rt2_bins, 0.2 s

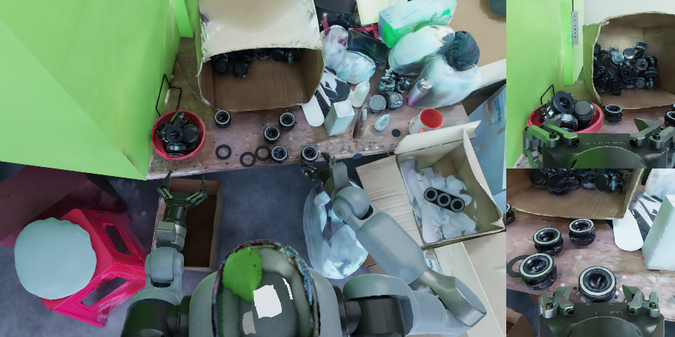R 487 -214 45, 74 20 -64, 25 -97 -1, 75. L 421 198 156, 96 -17 -24, -18 -98 0, 103. Camera 33 9 1257, 33 -1 -94, -7 -100 -1

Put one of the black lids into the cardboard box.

0 135 129 116 127 127 129 71 128 128 128 128 128 128 0
